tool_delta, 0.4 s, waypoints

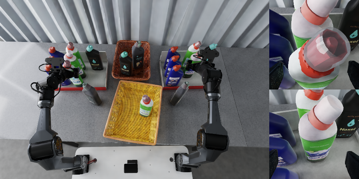R 349 692 492, 8 66 75, 99 4 -15, 91. L -361 717 469, -1 64 77, 100 1 0, 90. Camera 926, 1 90 44, 100 -1 0

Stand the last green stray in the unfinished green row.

R463455411499512505501 L491497473500497500499
